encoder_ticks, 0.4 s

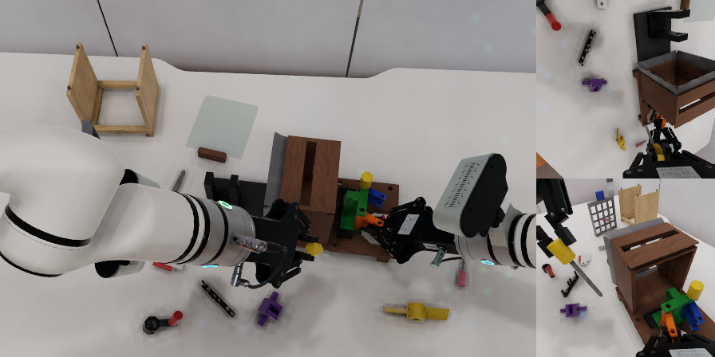R joints 29 92 -128 -69 -83 -35 121, 392 -85 64, 34 62 -71, 87 -49 0, 9. L joints -75 -63 177 112 -34 -15 -197, 316 18 178, 23 -55 -80, 90 -20 39, 14. Camera 94 51 776, 46 2 -89, 4 -100 0
2375,3091,594,1264,1102,1647,3420,9,1191,1326,4066,3319,1666,1874,-198,14

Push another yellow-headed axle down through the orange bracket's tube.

2375,3091,594,1264,1102,1647,3420,0,1008,1236,4046,3122,974,1799,204,0
